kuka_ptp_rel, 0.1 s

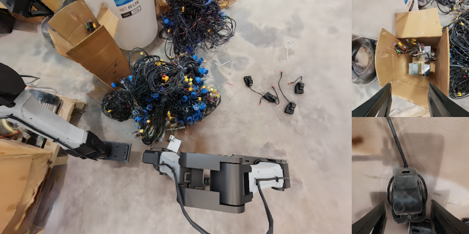R joints 91 143 75 -24 0 102, -6 48 21, 0 -2 -100, -20 -98 2, 57. L joints 25 116 133 -80 18 65, 435 472 465, 52 -10 -85, -61 -74 -29, 50. Camera 49 -2 738, 23 7 -97, 10 -99 -4

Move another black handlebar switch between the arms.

R: PTP_REL {A1 0.02, A2 0.05, A3 0.29, A4 -0.21, A5 0.03, A6 0.10}
R: GRIP(57.6)
L: GRIP(49.9)
